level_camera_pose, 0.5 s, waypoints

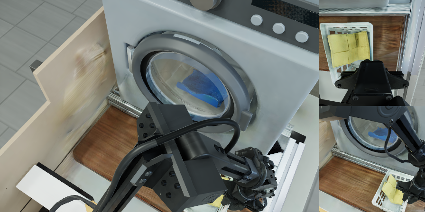R 144 652 196, -14 99 8, 85 16 -50, 7. Camera 715, 0 84 55, 100 0 0
R536663299486599508585516450007

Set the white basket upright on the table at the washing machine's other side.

R536663299486599508584516449028
